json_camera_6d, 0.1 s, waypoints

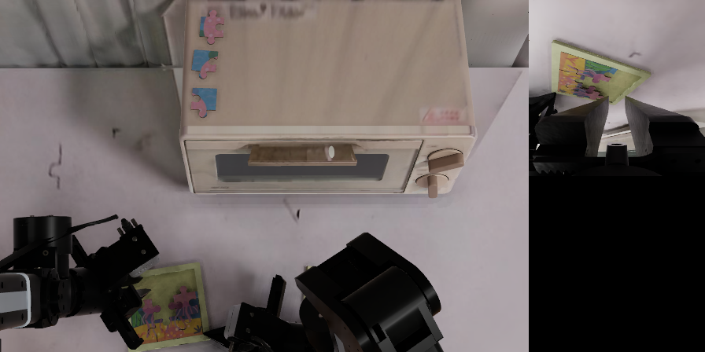R -66 209 1111, -92 -4 39, -21 89 -40, 0. L -165 146 1112, 49 6 87, -56 -74 37, 19. Camera 1112, 0 -41 -91
{"right": {"position": [-0.066, 0.209, 1.111], "rotation": [0.335, 0.446, 0.830, -0.206, 0.894, -0.398], "gripper": 0.000}, "left": {"position": [-0.165, 0.146, 1.112], "rotation": [-0.666, 0.670, 0.327, -0.564, -0.740, 0.367], "gripper": 0.019}}

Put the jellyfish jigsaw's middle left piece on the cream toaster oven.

{"right": {"position": [-0.066, 0.209, 1.111], "rotation": [0.342, 0.452, 0.824, -0.211, 0.891, -0.401], "gripper": 0.000}, "left": {"position": [-0.151, 0.159, 1.105], "rotation": [-0.737, 0.490, 0.465, -0.313, -0.858, 0.408], "gripper": 0.020}}
